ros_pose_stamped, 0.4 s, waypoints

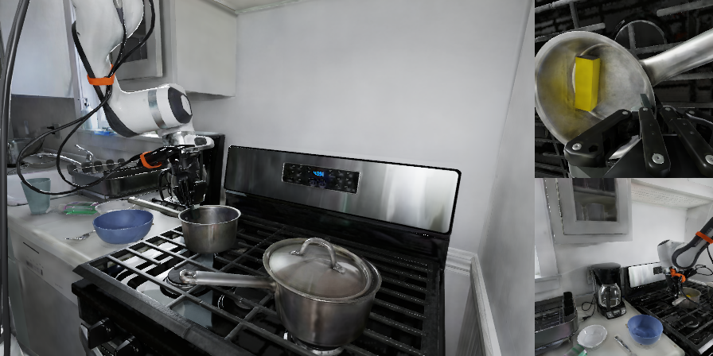R 467 54 131, -8 -31 -95, 17 93 -32, 7. Camera -65 -463 400, 85 47 -22, 49 -87 4
pose: {position: {x: 0.4670, y: 0.0538, z: 0.1310}, orientation: {x: -0.093, y: -0.982, z: 0.159, w: 0.028}}
gripper: {position: 0.0073}

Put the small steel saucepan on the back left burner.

pose: {position: {x: 0.5104, y: 0.0535, z: 0.1291}, orientation: {x: 0.177, y: -0.972, z: 0.152, w: -0.020}}
gripper: {position: 0.0000}
